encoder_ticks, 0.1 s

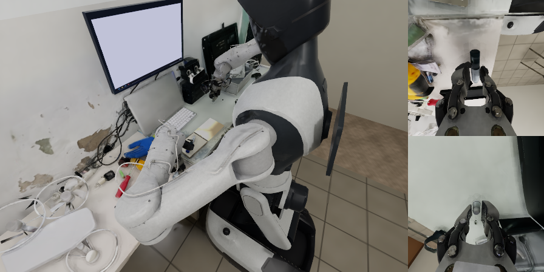R joints -141 41 114 -84 -4 -34 32, 456 -366 34, 11 18 -98, 87 -49 1, 20. L joints 17 -27 -2 -121 26 -31 -75, 291 238 19, -4 -2 -100, -100 0 4, 18. Camera -45 530 747, 37 -57 -74, -83 -55 1
439,2520,3344,1098,2007,1658,2411,20,2240,1740,2023,673,2343,1693,1199,18

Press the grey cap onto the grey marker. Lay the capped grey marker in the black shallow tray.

492,2498,3339,1043,1982,1665,2418,0,2218,1760,2000,690,2251,1716,1189,0
